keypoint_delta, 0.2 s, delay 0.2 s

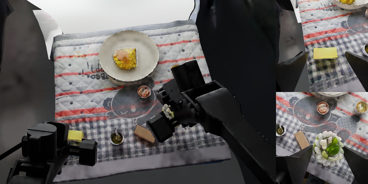R 102 678 248, -19 94 28, 83 1 55, 61. L -187 716 195, 9 75 65, 99 -1 -12, 86. Camera 766, 0 91 42, 100 0 0

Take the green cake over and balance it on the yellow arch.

R502490509513501439429500482 L544477475546472487552469545
